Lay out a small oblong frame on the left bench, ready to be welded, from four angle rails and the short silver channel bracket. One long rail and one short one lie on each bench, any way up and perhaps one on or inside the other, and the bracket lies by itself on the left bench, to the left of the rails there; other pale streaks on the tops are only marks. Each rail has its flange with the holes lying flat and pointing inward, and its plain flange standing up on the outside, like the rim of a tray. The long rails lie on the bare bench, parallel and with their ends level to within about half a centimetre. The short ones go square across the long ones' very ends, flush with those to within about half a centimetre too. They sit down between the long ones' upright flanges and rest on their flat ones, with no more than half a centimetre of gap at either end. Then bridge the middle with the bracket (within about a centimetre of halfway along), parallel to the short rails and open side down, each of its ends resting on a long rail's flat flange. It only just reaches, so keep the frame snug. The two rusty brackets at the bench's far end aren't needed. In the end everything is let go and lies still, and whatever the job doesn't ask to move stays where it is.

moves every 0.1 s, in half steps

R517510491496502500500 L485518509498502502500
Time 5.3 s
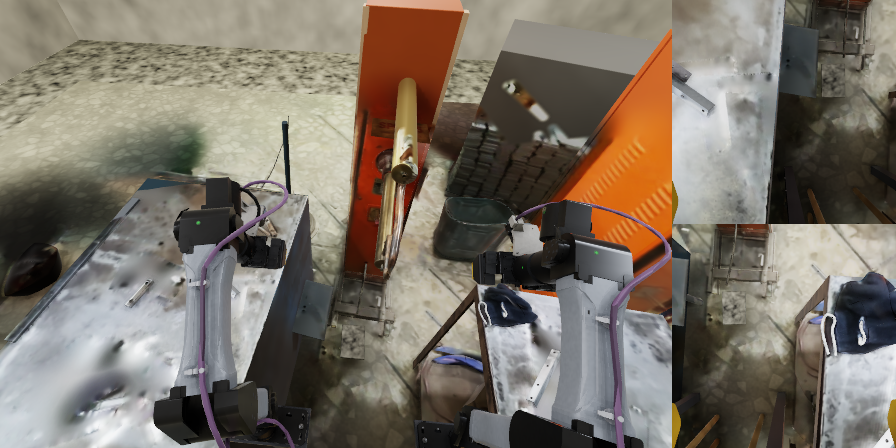C549 R590639333505589546600500490093 L454640345507590543600497491093

R535520479492502499500 L467536516494504506500
R552530470488504499500 L454556528493506509491
R557536464486502499500 L442564534491508511491
R555538462484500501500 L441566539493510511495
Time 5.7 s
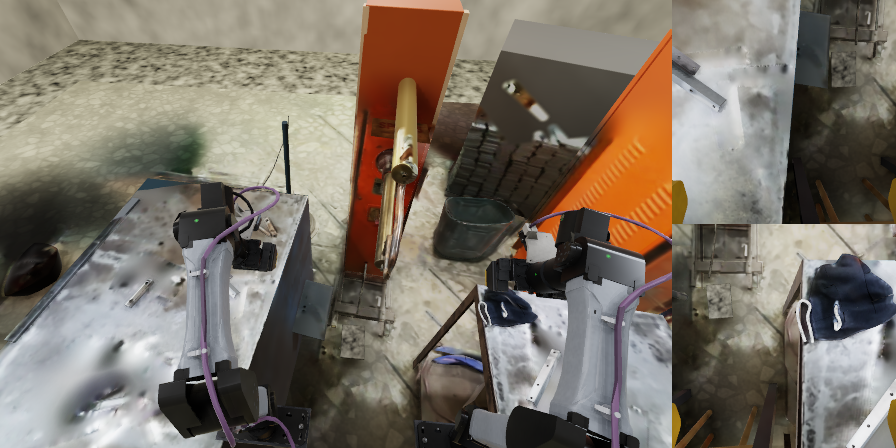C549 R599642329509591541599497485093 L448649348505592538599499490085

R553540462484496503466 L441564541495510512471
R553542462482496503466 L441562541495512514471
R551546460482496505482 L439562541495512514484
R532534470486494505500 L452544532497510512500
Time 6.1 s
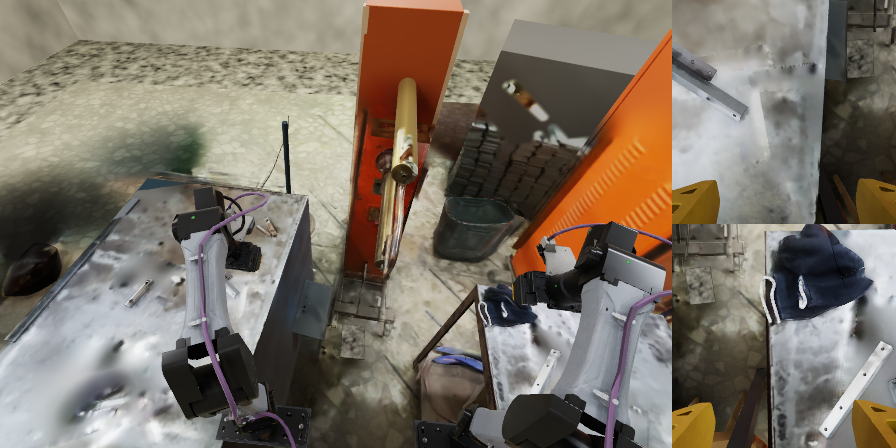C549 R609648323511594534598495482060 L440659353503594534599502486056

R532534470486494505500 L450548528497508512500
R536534469486494505500 L448552528495508512500
R549542462482498505500 L438564533493508515500
R536536469486498505500 L450552526493508513500
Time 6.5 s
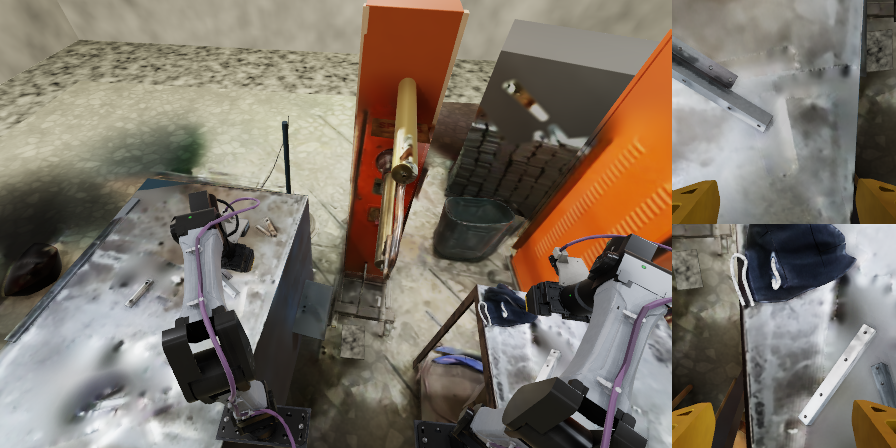C549 R617653319511596527598494481060 L433667358500595531598506483056

R536534469486496505500 L448552524493508513500
R544534467486498503500 L446552526493508513500
R557538462484500501500 L436564529491508513500
R544534471486498501500 L449554522491506511500
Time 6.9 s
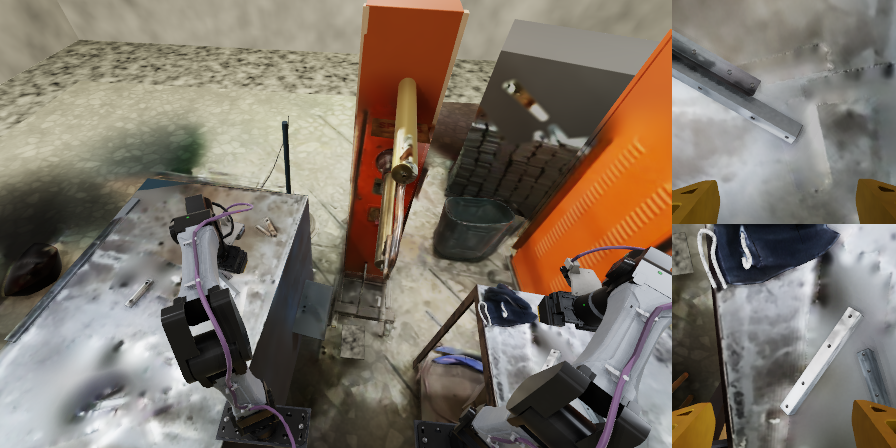C549 R624657314510597522598494480060 L426675362497596527597509479056

R544534471486498501500 L447552522493506513500
R550534466484498499500 L446550524493508515500
R557538462484502499500 L440556527493508515500
R548532466484500501500 L447552522491506511500
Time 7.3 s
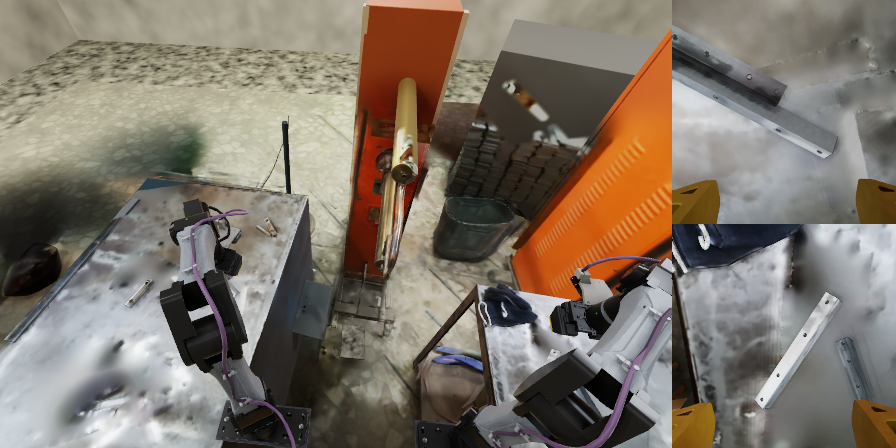C549 R632662310510598516597493479060 L419684365493597524596513476056

R540528471486500501500 L463528515495504508500
R534524473488498501500 L477504510501502508500
R534520475490500499500 L483492509502502506500
R530516478490500499500 L484492507
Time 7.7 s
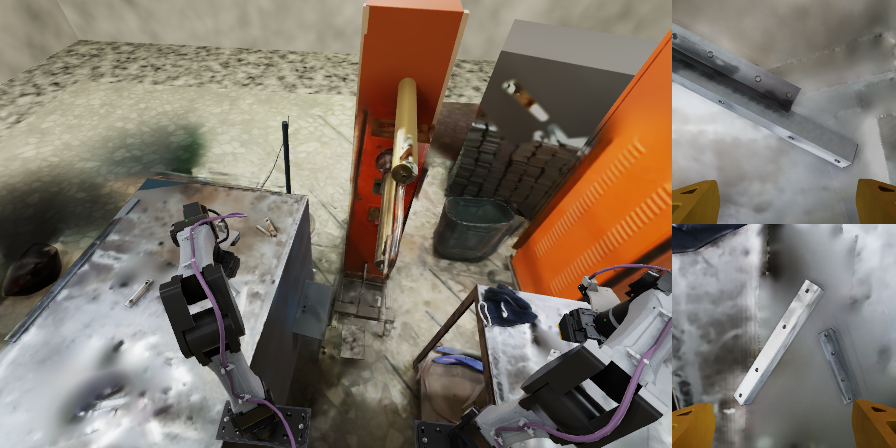C549 R637665307511599511597492479060 L417687366492597523596514474056

R525514480492500501500 L486492505
R521512482492500501500 L486492503
R521510482492500501500 L488494503
R519508485492500501500 L492498501
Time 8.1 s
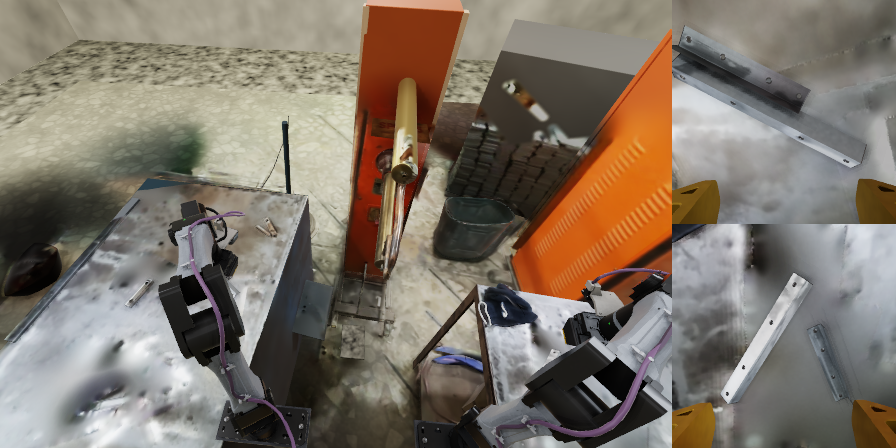C549 R640668305511599509597491478060 L416686367491597524595516474056

R519508485494500500500
R519506485 L500504498
R513502487 L502504496
R509500491 L502502496
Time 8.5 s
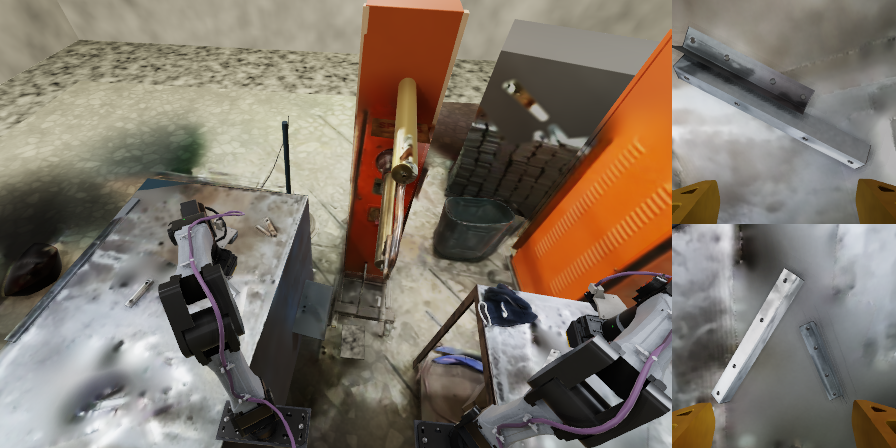C549 R642668304511599508597491478060 L415686367490597524595516474056

R506500494 L502502496
R503500492 L502502496
R503500492 L502502496
R503500492 L502502496
R504500494 L502502496
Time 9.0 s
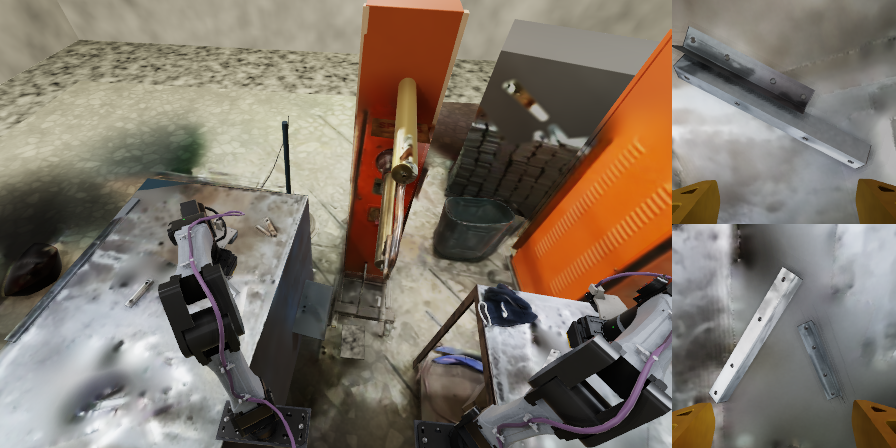C549 R642669304511599507597491479060 L415686367490597524595516474056

R502498496 L502502498
R502496498
R500496498
hold
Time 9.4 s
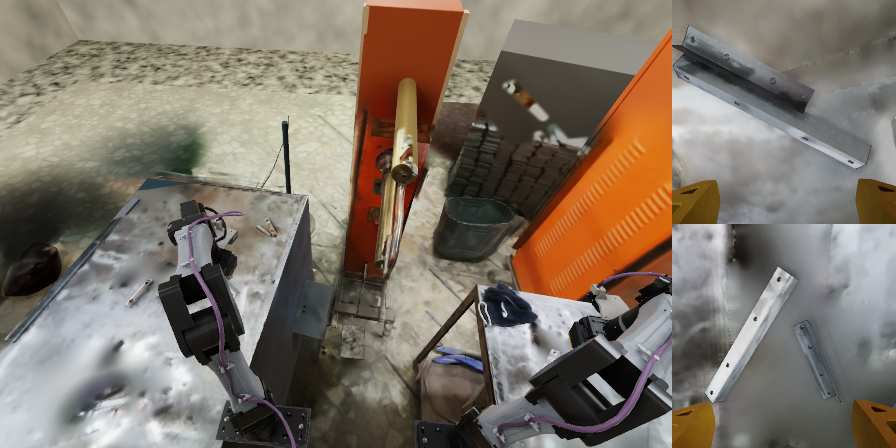C549 R643669304512599507597490479060 L415686367490597524595516474056

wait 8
R500512504498508504500
R503526508498516504500
R509548513497530508494
R514568521497540510494
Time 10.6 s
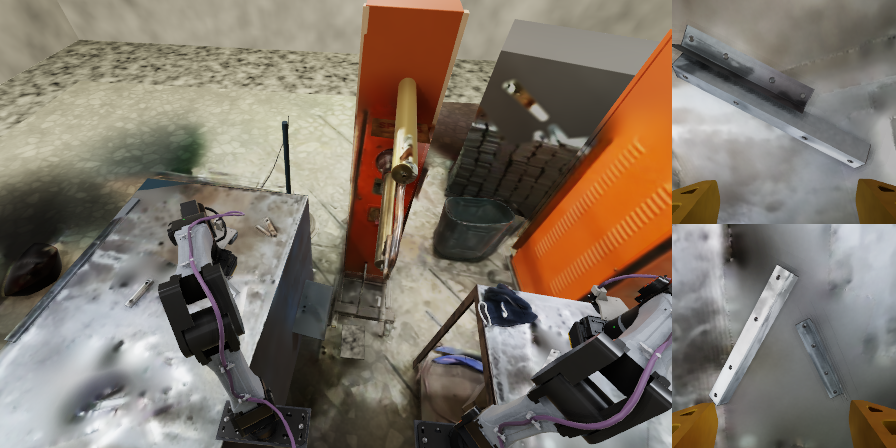C549 R644671304509599505596493472056 L415686367490597523595516474056

R518584527497548510495
R518594531499552510500
R518588533499552508500
R516578533500548506500
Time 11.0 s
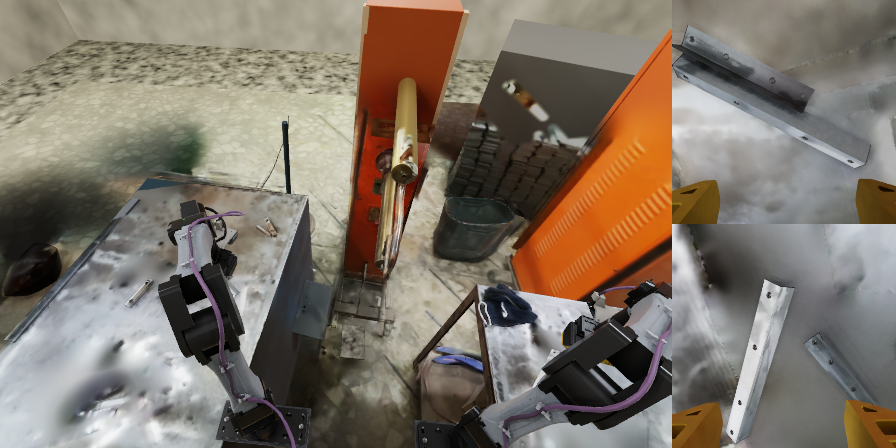C549 R647683306503600501587498451053 L415686367490597523595516474056

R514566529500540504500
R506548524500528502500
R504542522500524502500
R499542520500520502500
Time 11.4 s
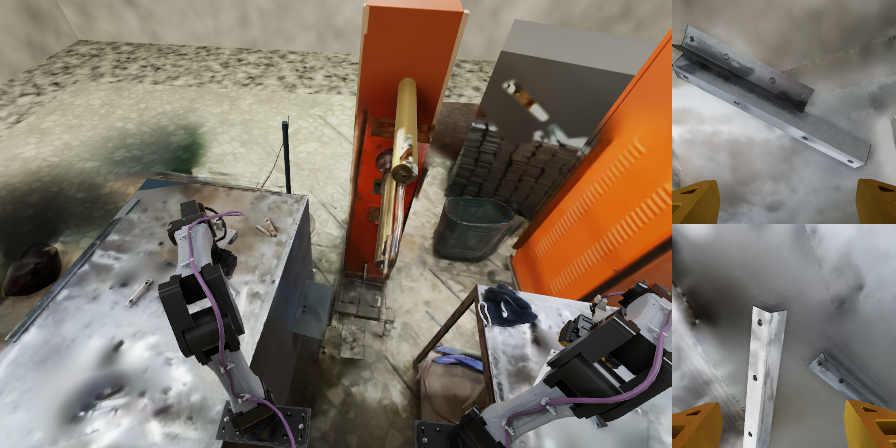C549 R649688308502600500579498439053 L415686367490597523595516474056

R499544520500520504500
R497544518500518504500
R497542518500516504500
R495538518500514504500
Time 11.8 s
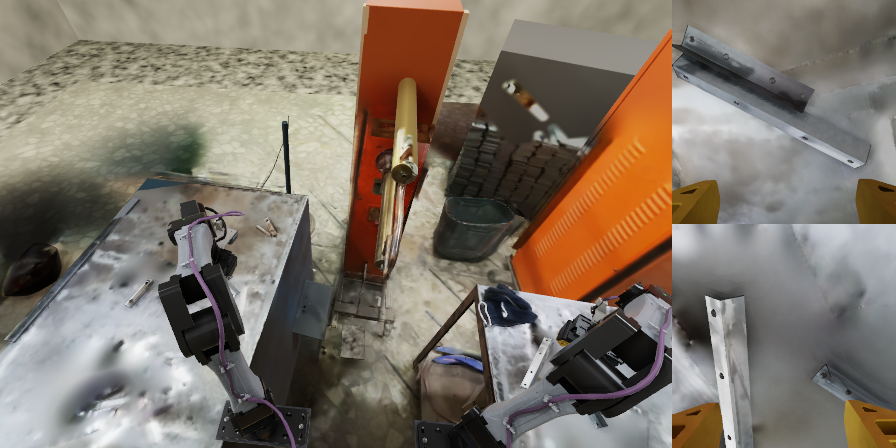C549 R650692309501600500574499433053 L415686367490597523595516474056

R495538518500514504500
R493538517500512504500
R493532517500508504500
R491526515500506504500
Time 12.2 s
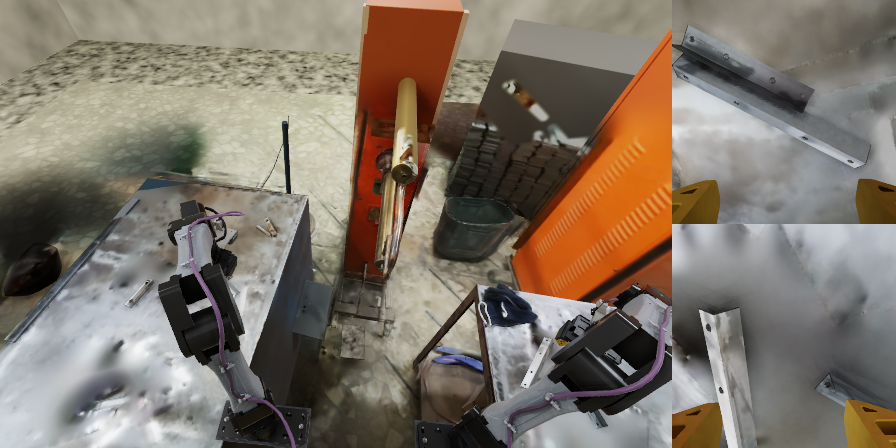C549 R650694309501600499571499429053 L415686367490597523595516474056

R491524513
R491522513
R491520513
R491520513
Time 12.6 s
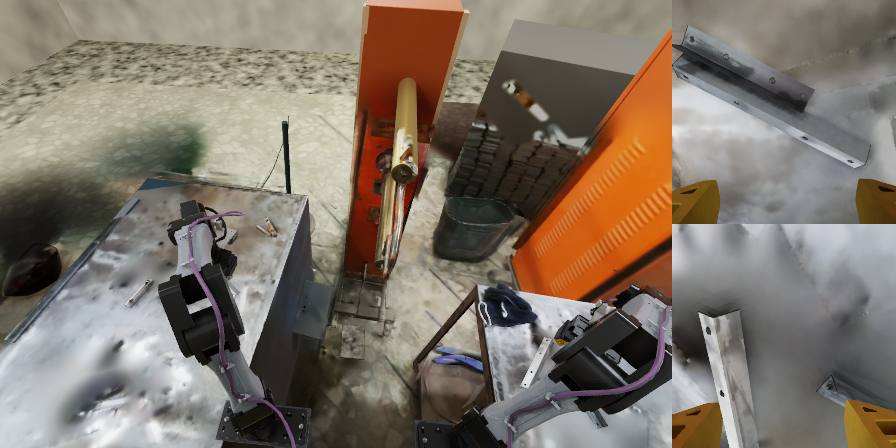C549 R650695310500600499570499429053 L415686367490597523595516474056

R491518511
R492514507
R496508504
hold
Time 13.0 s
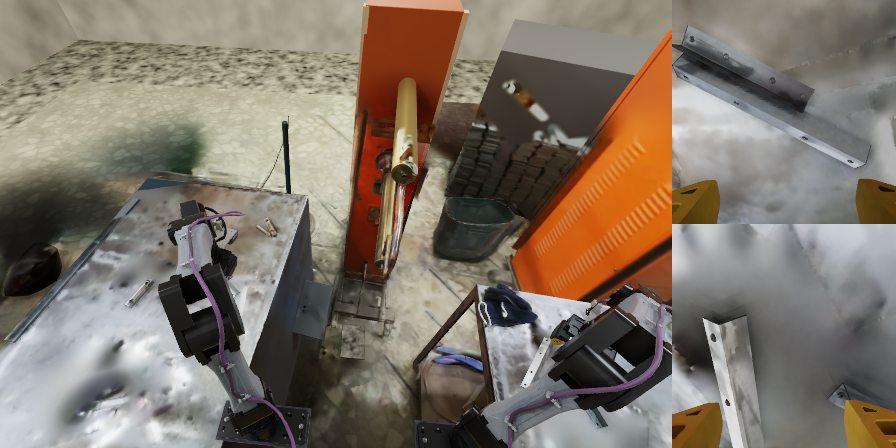C549 R650697311500600499570499428053 L415686367490597523595516474056

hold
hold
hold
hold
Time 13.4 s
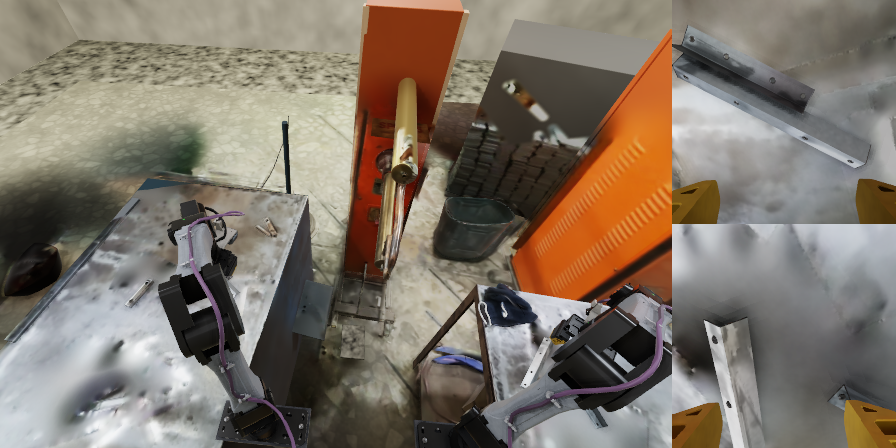C549 R650697311500600499569500428053 L415686367490597523595516474056

R486500505
R479500510500496500500
R479498510
R483492511
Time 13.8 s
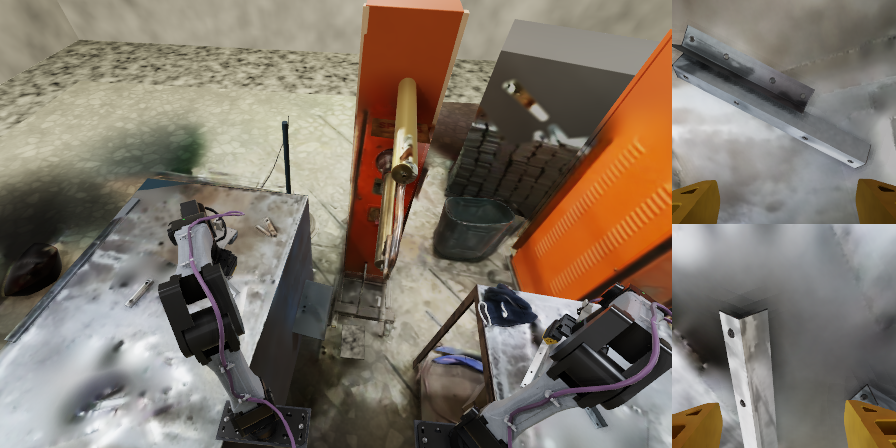C549 R646699312497600498571500429053 L415686367490597523595516474056

R489486509
R489482509504500496500
R489478511506500496500
R491474511506498494500
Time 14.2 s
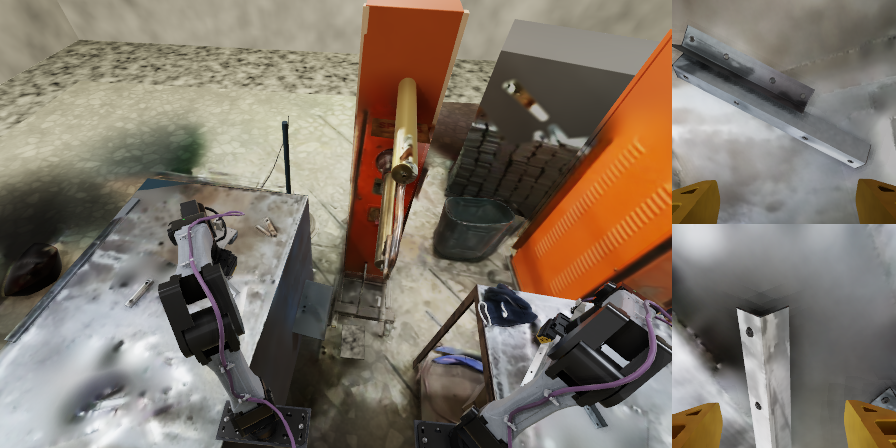C549 R643700313495600497571501430053 L415686367490597523595516474056

R489474509506498494500
R493472509506500494500
R498468506507500491500
R502466504507502489500
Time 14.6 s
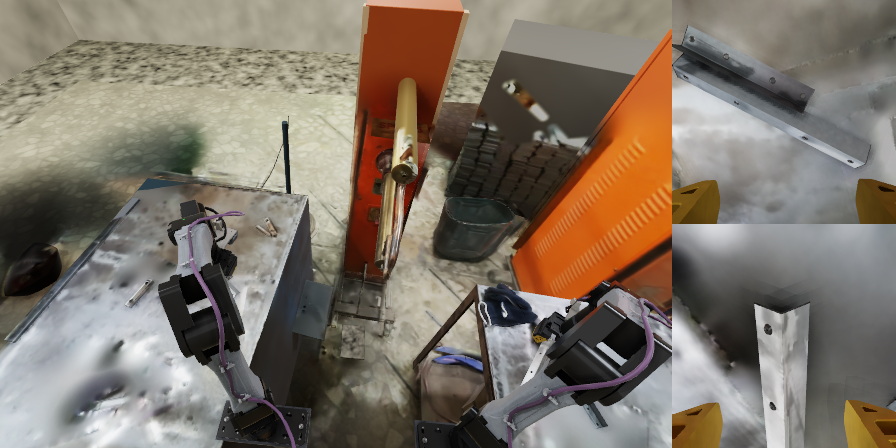C549 R641701314494600497572502431053 L415686367490597523595516474056

R504466502507500489500
R506466504505500492500
R506468504505500492500
R506472504505500492500
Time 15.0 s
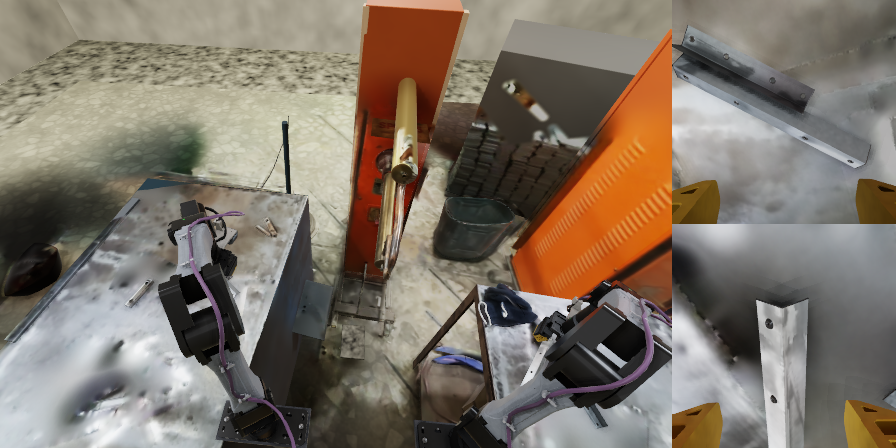C549 R642699314497600498572501430053 L415686367490597523595516474056

R504478502504500494500
R502490502
R502498500
hold
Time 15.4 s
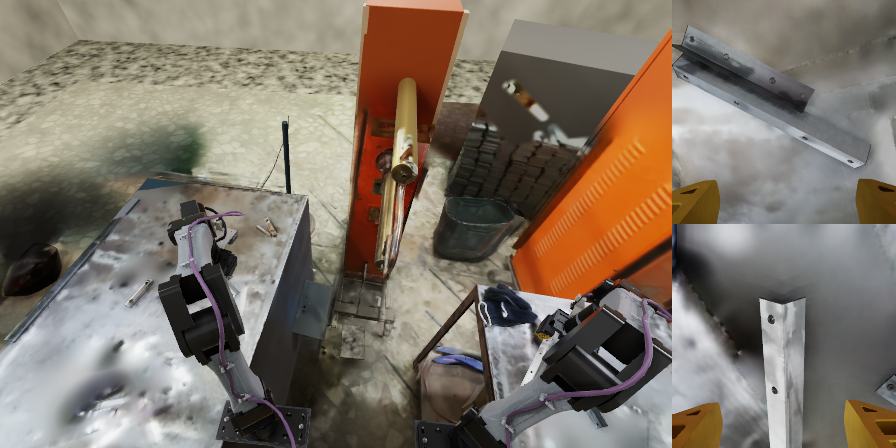C549 R642697315499600500572501430053 L415686367490597523595516474056

hold
R504518502
R506534504
R506534504
R504544502
R500552498496500504500
